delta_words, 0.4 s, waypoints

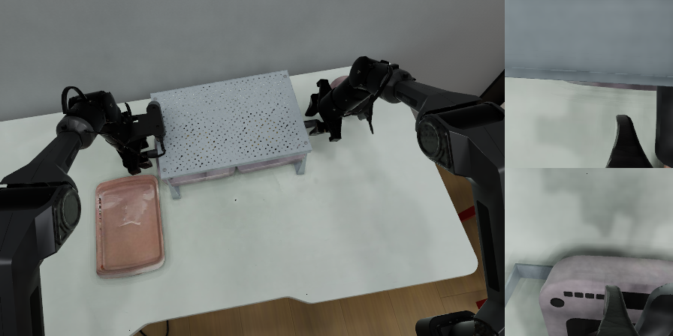R 146 793 486, -35 93 9, 16 16 -98, 44. L -247 792 401, 18 98 7, 27 2 -96, 44. Camera 859, 0 91 42, 100 0 0

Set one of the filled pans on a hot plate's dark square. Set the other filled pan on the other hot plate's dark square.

R right 51 up 51 near 14 tipaway 0 open 1 L left 41 up 51 near 32 tipaway 0 open 1
